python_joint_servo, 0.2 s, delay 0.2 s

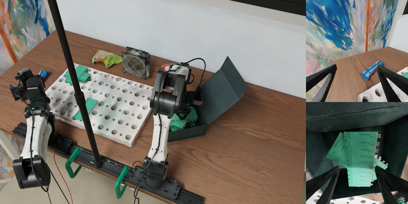R joints 7 111 79 -59 7 66, 350 -230 80, 1 -12 -99, -86 -51 5, 81. L joints 32 1 3 -7 -37 0, 121 445 207, 36 93 -6, 93 -36 -6, 91. Camera -445 -429 1050, 61 26 -75, 40 -92 1
right.servo_j([0.125, 1.929, 1.381, -1.026, 0.116, 1.143])
right.gripper.move(0.081)
left.servo_j([0.565, 0.021, 0.055, -0.125, -0.643, 0.008])
left.gripper.move(0.091)

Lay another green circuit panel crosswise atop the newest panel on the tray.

right.servo_j([0.107, 1.931, 1.361, -1.018, 0.104, 1.141])
right.gripper.move(0.080)
